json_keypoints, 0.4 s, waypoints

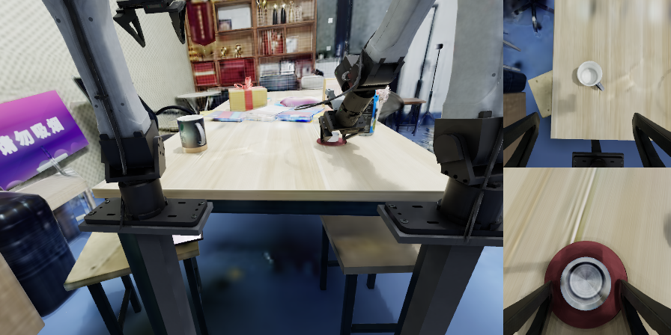R 393 -140 18, 60 17 -78, 27 -96 0, 68. L 279 298 305, 47 1 -88, 1 -100 -1, 98. Camera -314 14 231, 91 13 -40, 12 -99 -6
{"right": {"points": [321.0, -160.6, 111.9, 380.8, -97.4, 18.2, 405.0, -182.4, 18.0]}, "left": {"points": [222.4, 296.6, 411.1, 279.4, 239.2, 304.5, 277.8, 357.3, 305.5]}}

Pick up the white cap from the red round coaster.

{"right": {"points": [328.6, -161.0, 117.6, 391.5, -98.5, 25.7, 414.7, -182.7, 25.9]}, "left": {"points": [222.4, 296.6, 411.1, 279.4, 239.2, 304.6, 277.8, 357.3, 305.6]}}
